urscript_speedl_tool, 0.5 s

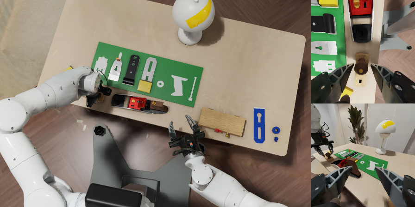R 89 1262 194, -30 31 90, 95 0 32, 66. L -271 1352 328, -2 100 2, -23 1 -97, 45. Camera 1413, -1 98 21, 100 1 0

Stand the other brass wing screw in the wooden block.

speedl(in_tool([0.000, 0.000, 0.000, 0.00, 0.00, 0.00]), a=5) # right
rq_move(51) # right
speedl(in_tool([0.000, -0.002, -0.054, 0.00, 0.00, 0.00]), a=5) # left
rq_move(117) # left
